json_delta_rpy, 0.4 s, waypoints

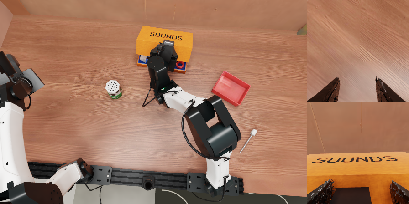R 515 -31 145, 97 -12 -20, -13 -99 -3, 61. L 295 438 219, 48 41 -77, 65 -76 0, 38. Camera 56 -8 814, 32 2 -95, 7 -100 1

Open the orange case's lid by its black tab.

{"right": {"position": {"x": -0.6, "y": 4.1, "z": -2.1}, "rotation": {"roll": -0.5, "pitch": 0.4, "yaw": 1.5}, "grip": 0.63}, "left": {"position": {"x": 0.0, "y": 0.0, "z": 0.1}, "grip": 0.39}}
